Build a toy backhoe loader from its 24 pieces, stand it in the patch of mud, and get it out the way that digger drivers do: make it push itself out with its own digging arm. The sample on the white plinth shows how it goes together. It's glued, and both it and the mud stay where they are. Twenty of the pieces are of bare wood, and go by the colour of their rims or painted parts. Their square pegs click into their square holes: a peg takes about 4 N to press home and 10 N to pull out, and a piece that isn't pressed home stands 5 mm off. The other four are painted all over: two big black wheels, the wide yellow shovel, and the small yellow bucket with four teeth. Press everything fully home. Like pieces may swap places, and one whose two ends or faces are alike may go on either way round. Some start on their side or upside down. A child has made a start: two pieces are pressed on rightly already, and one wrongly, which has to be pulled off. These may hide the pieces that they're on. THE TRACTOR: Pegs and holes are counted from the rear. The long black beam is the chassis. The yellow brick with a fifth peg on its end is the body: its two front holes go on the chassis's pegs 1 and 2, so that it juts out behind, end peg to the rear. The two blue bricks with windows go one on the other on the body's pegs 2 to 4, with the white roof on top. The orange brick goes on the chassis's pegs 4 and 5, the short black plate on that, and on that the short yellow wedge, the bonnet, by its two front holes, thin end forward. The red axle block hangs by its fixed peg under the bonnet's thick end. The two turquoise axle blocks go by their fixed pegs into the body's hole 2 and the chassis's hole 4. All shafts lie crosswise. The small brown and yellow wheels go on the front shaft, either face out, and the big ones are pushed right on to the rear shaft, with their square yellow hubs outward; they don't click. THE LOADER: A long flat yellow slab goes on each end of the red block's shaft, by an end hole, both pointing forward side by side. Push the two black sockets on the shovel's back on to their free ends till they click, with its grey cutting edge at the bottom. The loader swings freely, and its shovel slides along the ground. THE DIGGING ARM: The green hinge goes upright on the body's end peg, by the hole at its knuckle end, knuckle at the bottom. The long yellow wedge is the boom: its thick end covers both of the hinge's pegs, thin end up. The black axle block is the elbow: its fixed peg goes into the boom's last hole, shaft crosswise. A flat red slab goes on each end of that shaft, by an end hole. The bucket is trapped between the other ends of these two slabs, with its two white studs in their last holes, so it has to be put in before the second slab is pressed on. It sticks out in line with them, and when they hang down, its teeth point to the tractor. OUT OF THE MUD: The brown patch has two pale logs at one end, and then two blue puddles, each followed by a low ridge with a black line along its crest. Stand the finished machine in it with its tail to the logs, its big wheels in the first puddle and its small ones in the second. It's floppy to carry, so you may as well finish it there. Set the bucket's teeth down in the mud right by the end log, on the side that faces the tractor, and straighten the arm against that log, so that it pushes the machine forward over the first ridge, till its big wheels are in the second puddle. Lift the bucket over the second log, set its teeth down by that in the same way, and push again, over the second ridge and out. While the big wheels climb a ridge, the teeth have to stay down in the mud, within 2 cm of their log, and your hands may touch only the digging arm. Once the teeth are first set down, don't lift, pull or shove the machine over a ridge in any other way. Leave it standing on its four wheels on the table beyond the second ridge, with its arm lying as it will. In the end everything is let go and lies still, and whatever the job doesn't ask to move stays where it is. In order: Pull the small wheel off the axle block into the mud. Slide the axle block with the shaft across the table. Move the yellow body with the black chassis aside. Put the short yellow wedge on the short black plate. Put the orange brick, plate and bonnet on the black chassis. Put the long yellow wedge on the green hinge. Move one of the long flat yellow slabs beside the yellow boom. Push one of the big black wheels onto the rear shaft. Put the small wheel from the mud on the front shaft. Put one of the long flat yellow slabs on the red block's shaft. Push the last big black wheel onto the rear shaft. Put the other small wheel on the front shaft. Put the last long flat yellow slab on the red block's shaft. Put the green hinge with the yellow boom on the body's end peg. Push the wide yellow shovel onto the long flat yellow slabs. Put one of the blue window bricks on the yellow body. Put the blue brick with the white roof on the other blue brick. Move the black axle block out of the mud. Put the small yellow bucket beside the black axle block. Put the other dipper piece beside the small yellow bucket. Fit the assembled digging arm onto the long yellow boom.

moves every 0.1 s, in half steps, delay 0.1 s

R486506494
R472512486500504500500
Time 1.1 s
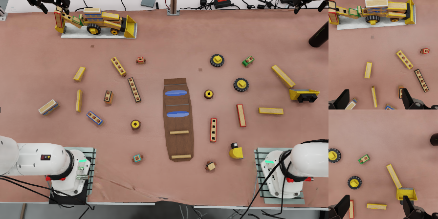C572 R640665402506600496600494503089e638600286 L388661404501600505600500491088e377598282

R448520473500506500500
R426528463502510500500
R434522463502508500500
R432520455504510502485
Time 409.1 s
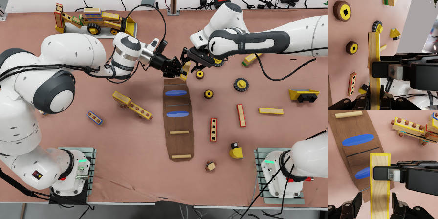C572 R522723373459589481412467535054e631615312 L521717361588533465541411519016e410620308

R496498508
R500494504
R502494500
R504496496
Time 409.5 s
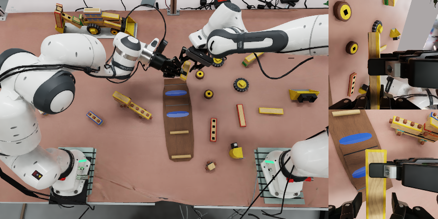C572 R521723375458589481413466535054e631617314 L521717361588533465542411519016e410620308

R504498494
R504498494
R506498494
R506498494
R506498496
R506498496
R504498498
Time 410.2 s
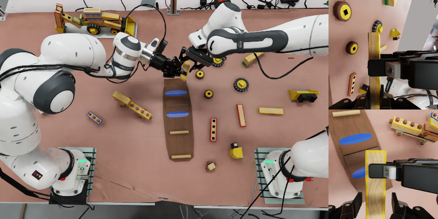C572 R521723374458589481413467535054e631617314 L521717361588533465542411519016e410620308

R504498498
R504498498
R504498498
R504498498
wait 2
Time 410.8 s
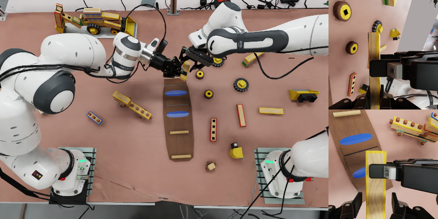C572 R521723374459589481412467535054e631617313 L521717361588533465542411519016e410620308

R502502498
hold
hold
R502500500
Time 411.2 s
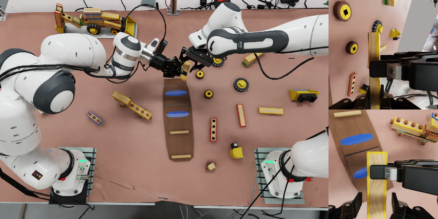C572 R522723374459589481412467535054e631616313 L521717361588533465542411519016e410620308

R504500500
R504500500500502502460
R502500500502502502460
R498498500502500502460
R498500498500500502464
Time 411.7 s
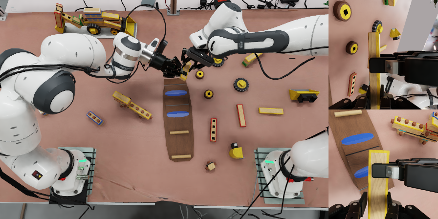C572 R522723374459589481412467535034e631616313 L521717361588533465542411519017e410620308

R500502498500500502469
R498502498500500502469
R498502498500500502469
R500502498
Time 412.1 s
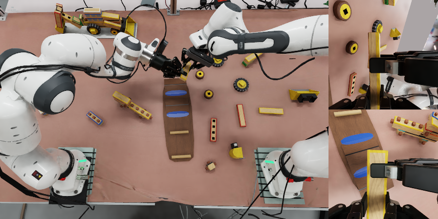C572 R522723374459589482412467535032e631616313 L521717361588534465542411519017e410620308

R500500498
hold
hold
hold
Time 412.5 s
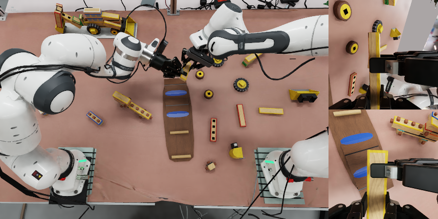C572 R522723374459589482413467535032e631616313 L521717361587534465542411519017e410620308

hold
hold
hold
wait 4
L496500504500500498514
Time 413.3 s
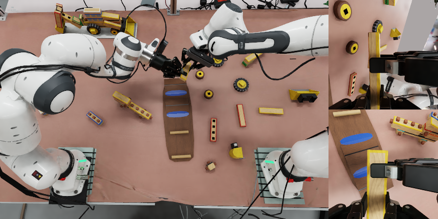C572 R522723374458589482413466536031e631616313 L521717361587534465542411519017e410620308

L494498504500500498512
L494498504500500498512
L496498502500500498506
R496494506 L494496496
